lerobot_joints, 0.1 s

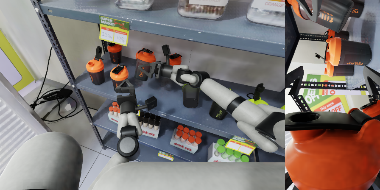R joints -27 24 -33 -86 55 15 -34, 618 49 151, 40 92 -6, 81 -38 -44, 78. L joints 28 29 -31 -139 -92 38 -8, 487 118 123, 100 8 -2, -1 -11 -99, 89. Torso joints 688. Base. Camera 63 62 532, 70 -1 -72, 0 -100 1
{"right_j1.pos": -26.7, "right_j2.pos": 23.7, "right_j3.pos": -33.2, "right_j4.pos": -86.4, "right_j5.pos": 54.9, "right_j6.pos": 15.4, "right_j7.pos": -34.4, "right_grip.pos": 86, "left_j1.pos": 28.1, "left_j2.pos": 28.9, "left_j3.pos": -31.0, "left_j4.pos": -139.2, "left_j5.pos": -92.3, "left_j6.pos": 38.1, "left_j7.pos": -8.1, "left_grip.pos": 99, "t1.pos": 688.3, "forward.pos": 0.0, "left.pos": 0.0, "turn_left.pos": 0.0}

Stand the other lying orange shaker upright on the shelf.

{"right_j1.pos": -24.6, "right_j2.pos": 25.3, "right_j3.pos": -35.7, "right_j4.pos": -88.9, "right_j5.pos": 47.8, "right_j6.pos": 8.8, "right_j7.pos": -31.7, "right_grip.pos": 70, "left_j1.pos": 28.1, "left_j2.pos": 29.0, "left_j3.pos": -31.0, "left_j4.pos": -139.2, "left_j5.pos": -92.1, "left_j6.pos": 38.1, "left_j7.pos": -7.8, "left_grip.pos": 100, "t1.pos": 688.3, "forward.pos": 0.0, "left.pos": 0.1, "turn_left.pos": 0.0}
